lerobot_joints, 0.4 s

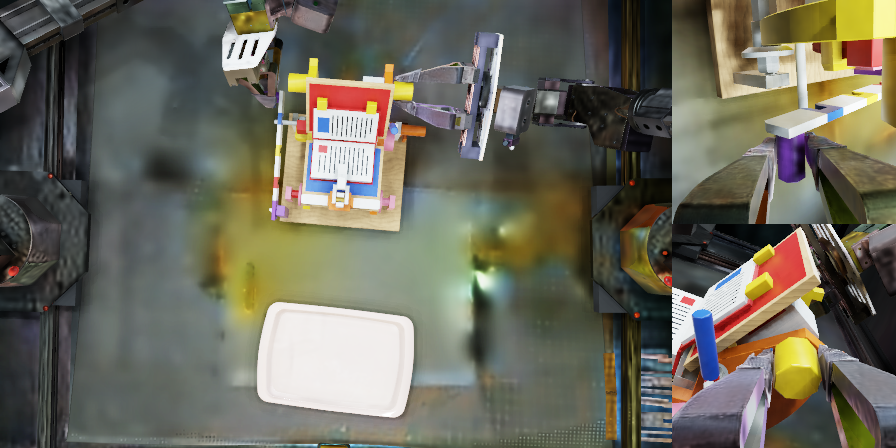R joints -47 10 54 -45 -71 -7, 191 -79 157, 7 100 -2, 91 -6 41, 23. L joints 45 28 -4 -35 83 54, 201 94 91, -58 -23 -79, -82 8 57, 13. Camera -6 -4 846, 4 1 -100, 1 -100 -1
{"right_j1.pos": -46.8, "right_j2.pos": 9.9, "right_j3.pos": 53.9, "right_j4.pos": -44.5, "right_j5.pos": -71.2, "right_j6.pos": -7.4, "right_grip.pos": 36, "left_j1.pos": 44.8, "left_j2.pos": 28.3, "left_j3.pos": -3.9, "left_j4.pos": -34.9, "left_j5.pos": 82.7, "left_j6.pos": 53.6, "left_grip.pos": 21}

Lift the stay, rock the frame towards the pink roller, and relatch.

{"right_j1.pos": -46.8, "right_j2.pos": 9.9, "right_j3.pos": 53.9, "right_j4.pos": -44.5, "right_j5.pos": -71.2, "right_j6.pos": -7.7, "right_grip.pos": 0, "left_j1.pos": 45.8, "left_j2.pos": 31.1, "left_j3.pos": -5.5, "left_j4.pos": -36.5, "left_j5.pos": 84.8, "left_j6.pos": 54.4, "left_grip.pos": 0}
